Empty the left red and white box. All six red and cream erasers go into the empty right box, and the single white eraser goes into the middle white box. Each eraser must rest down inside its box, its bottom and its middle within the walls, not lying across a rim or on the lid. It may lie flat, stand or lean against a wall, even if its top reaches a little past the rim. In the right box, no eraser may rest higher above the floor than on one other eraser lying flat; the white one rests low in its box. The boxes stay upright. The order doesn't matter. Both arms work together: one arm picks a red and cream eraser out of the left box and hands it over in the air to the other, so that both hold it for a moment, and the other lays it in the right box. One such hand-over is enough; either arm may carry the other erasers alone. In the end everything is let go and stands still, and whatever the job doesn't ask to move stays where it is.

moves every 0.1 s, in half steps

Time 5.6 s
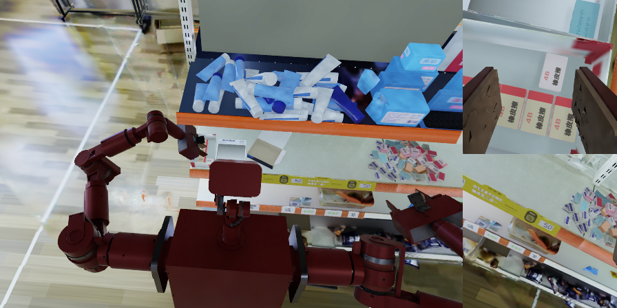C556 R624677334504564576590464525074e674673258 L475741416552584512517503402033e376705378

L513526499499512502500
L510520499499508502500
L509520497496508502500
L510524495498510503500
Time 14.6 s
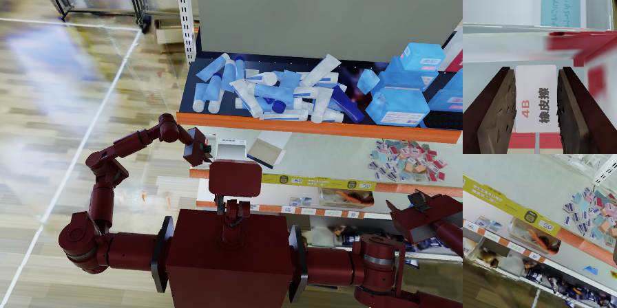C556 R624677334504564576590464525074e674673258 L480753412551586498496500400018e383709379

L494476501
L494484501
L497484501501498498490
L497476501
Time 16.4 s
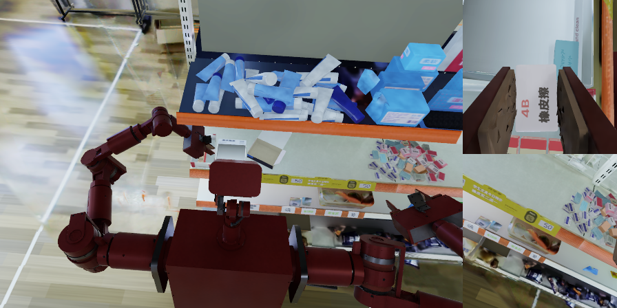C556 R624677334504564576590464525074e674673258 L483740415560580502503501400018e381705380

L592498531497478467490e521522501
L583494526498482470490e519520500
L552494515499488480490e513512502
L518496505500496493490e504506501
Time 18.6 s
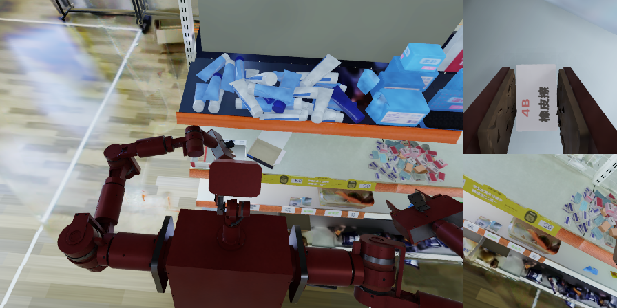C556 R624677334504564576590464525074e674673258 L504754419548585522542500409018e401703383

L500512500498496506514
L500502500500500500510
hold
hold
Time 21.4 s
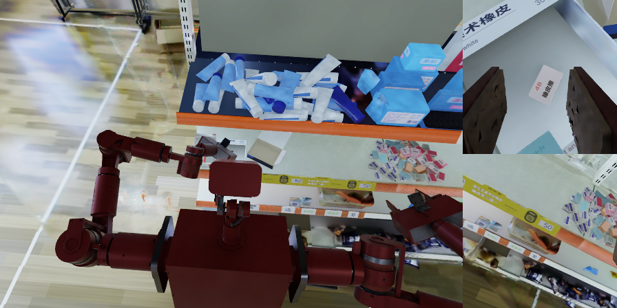C556 R624677334504564576590464525074e674673258 L499741416537577553580503440028e401682384

L446502510497472501500e491406485
L434500514497468501500e491408480
L427498517496468499500e490412475
L426496519497468498500e490418472
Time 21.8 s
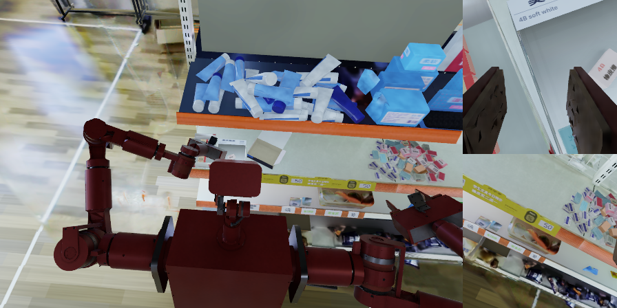C556 R624677334504564576590464525074e674673258 L486742419525578557591501458028e399664380

L429494518498468496500e491430473
L438492515498472496500e492444476
L452492512499478497500e494458480
L470494506498486499500e499476487
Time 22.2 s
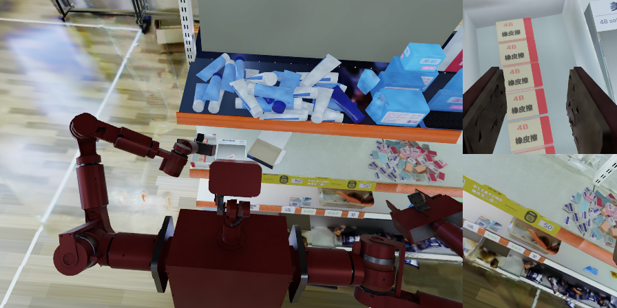C556 R624677334504564576590464525074e674673258 L472741422514579560598497480028e398652375

L489498502e499490494
hold
hold
hold
hold
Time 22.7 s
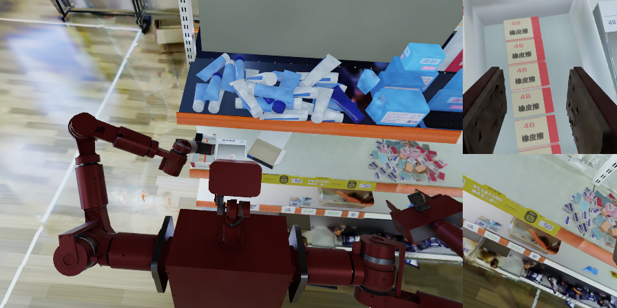C556 R624677334504564576590464525074e674673258 L472741422514579559598497481028e398651375

L499508502502498501519
L498514503502494501519
L501516503499494502500
L501514503499496502500
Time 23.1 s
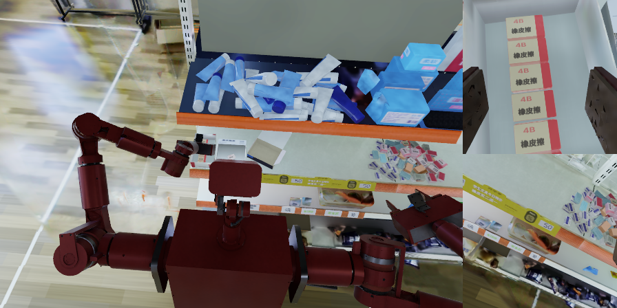C556 R624677334504564576590464525074e674673258 L471743423511579560599498485047e400652375

L499512502501496503500e505520510
L500510500499496502500e503522509
L501512498497496501500
L500510500
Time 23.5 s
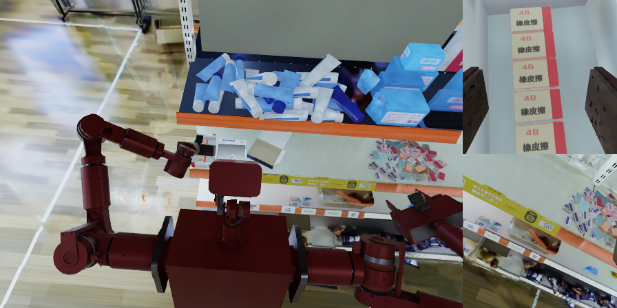C556 R624677334504564576590464525074e674673258 L471746423508580560599499488047e401655377

L499508502500498500500
L499508502500496500500
L500508500
L500504500e497518508
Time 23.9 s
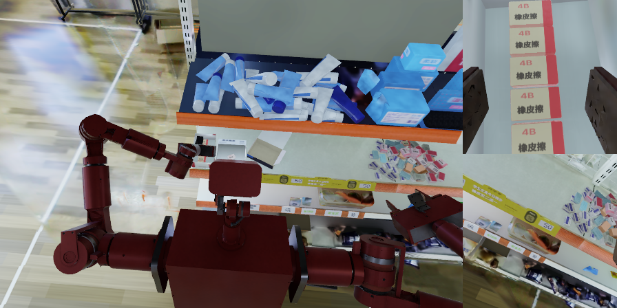C556 R624677334504564576590464525074e674673258 L471747423507580560599499490047e402656377

L500504500499498502500e497518508
L500506500
L500504500
L500504500
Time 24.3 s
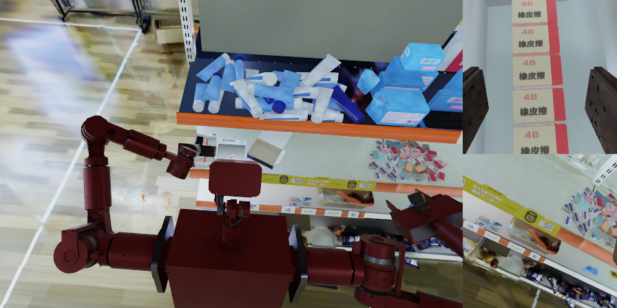C556 R624677334504564576590464525074e674673258 L471748423506580559600500491047e402659378

L500506500499498502500
L500506500
L500504500e496518507
L500504500500498500500e493520507
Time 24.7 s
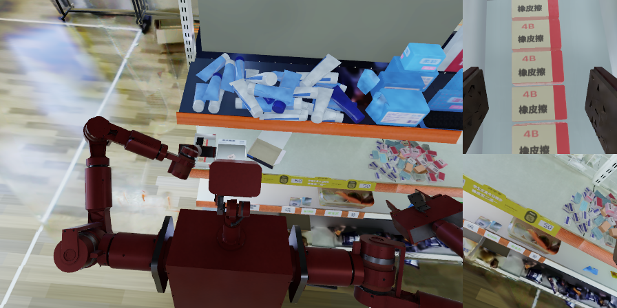C556 R624677334504564576590464525074e674673258 L471749423504581559600501492047e402661379

L498506499
L500506500
L499506502498498499500
L500504500
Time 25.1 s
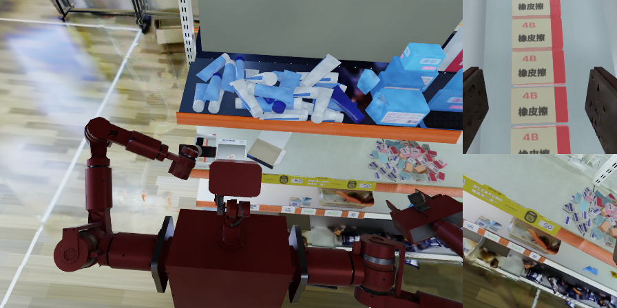C556 R624677334504564576590464525074e674673258 L471750423504581559600500493047e403662380

hold
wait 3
L501512498499498502500
L504524498496494502500
L503524499494494501500
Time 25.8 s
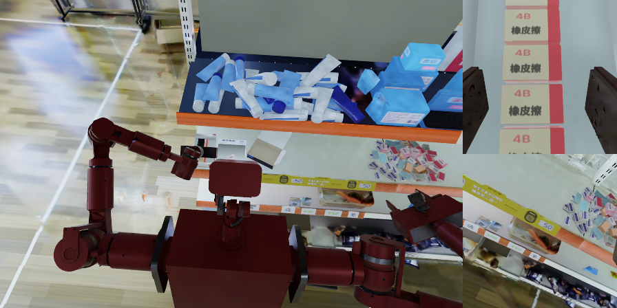C556 R624677334504564576590464525074e674673258 L472753423502582557600500496047e404663380

L500522500
L500514500497500501478
L501504498497500501478
L500500500500500500491
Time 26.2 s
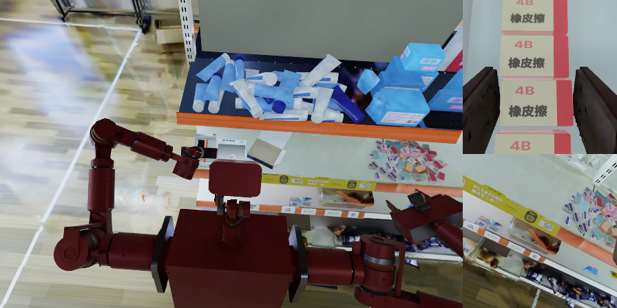C556 R624677334504564576590464525074e674673258 L471755423501583556600501497034e405665381

L498500499500500500492
L500500500500500500492
L501488498
L501476498503500499490
L501472498504504498490e484498499
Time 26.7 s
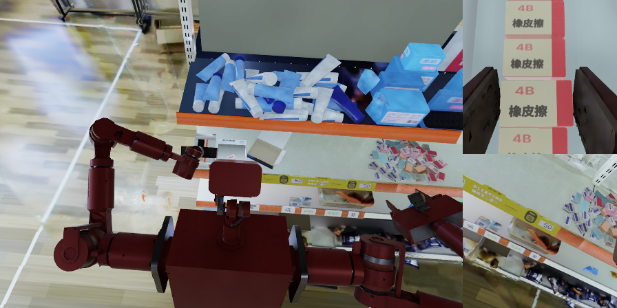C556 R624677334504564576590464525074e674673258 L471753423502582557600500496033e405664380

L500472500504506498490e478500500
L500484500
L500486500503502499490
L501476498503504499490
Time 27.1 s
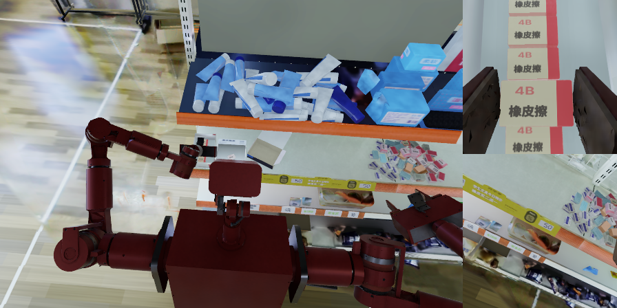C556 R624677334504564576590464525074e674673258 L472748422504581558600500493033e402663380

L500482500
L502482501503504499490
L503476499503506499490e484502499
L500484500e487508501
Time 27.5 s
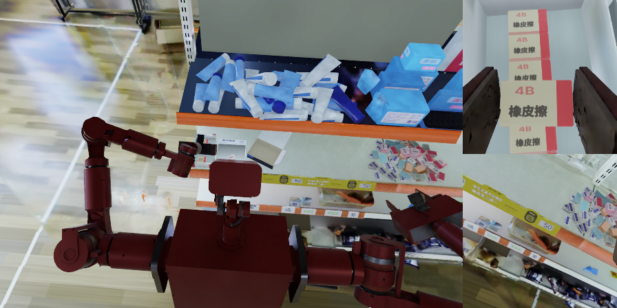C556 R624677334504564576590464525074e674673258 L472744422507580559599499490033e400661379

L500484500500504500490
L503476499500506500490
L502482501
L500494500
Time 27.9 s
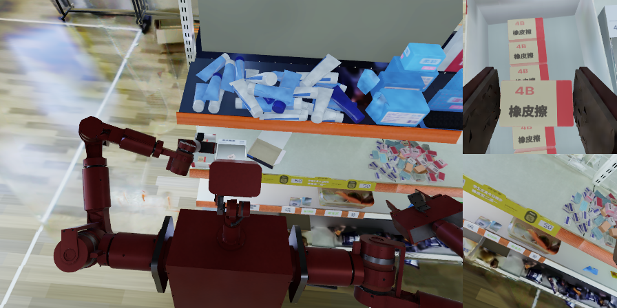C556 R624677334504564576590464525074e674673258 L472741422508580559599499487033e398661379

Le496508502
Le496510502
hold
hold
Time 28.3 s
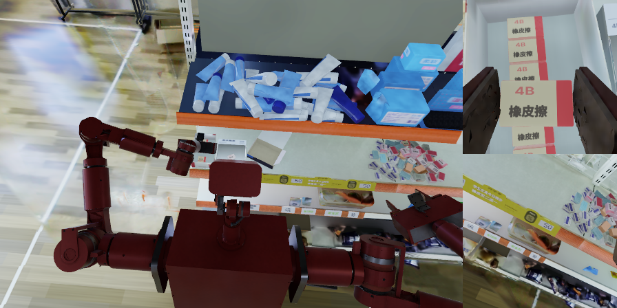C556 R624677334504564576590464525074e674673258 L472741422508580559599499487033e399662379

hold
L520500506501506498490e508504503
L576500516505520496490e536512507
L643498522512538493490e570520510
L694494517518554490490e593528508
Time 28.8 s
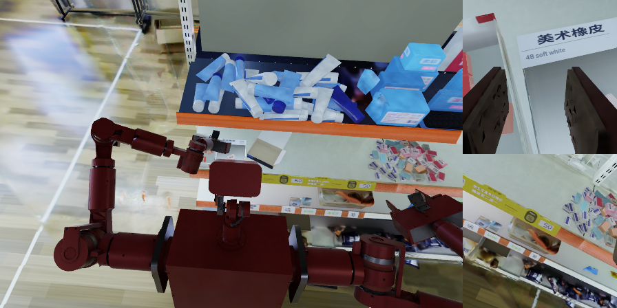C556 R624677334504564576590464525074e674673258 L495739426525576561594497466025e408664380

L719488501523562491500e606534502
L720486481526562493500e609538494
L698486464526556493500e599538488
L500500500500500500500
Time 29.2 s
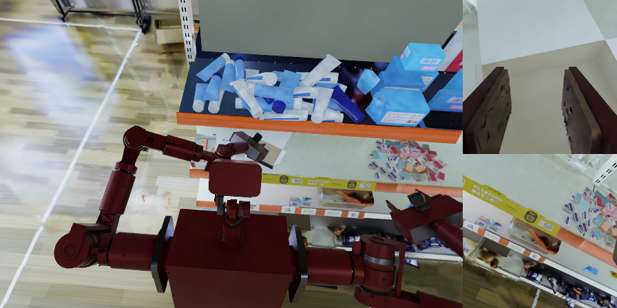C556 R624677334504564576590464525074e674673258 L535736423552563557573502432024e428671379

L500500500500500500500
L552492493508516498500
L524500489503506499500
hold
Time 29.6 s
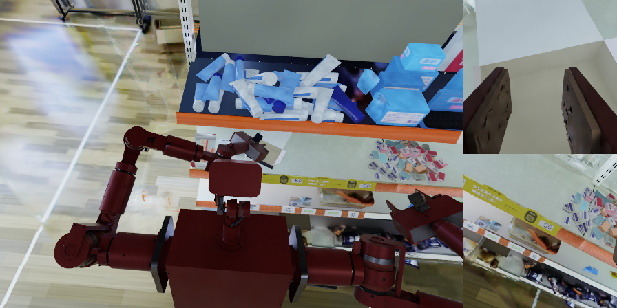C556 R624677334504564576590464525074e674673258 L536736423552563557573502431024e428671379

hold
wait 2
L497500501e493504503
L489504498497502501500e484510506
L481506497493506500500e468518513
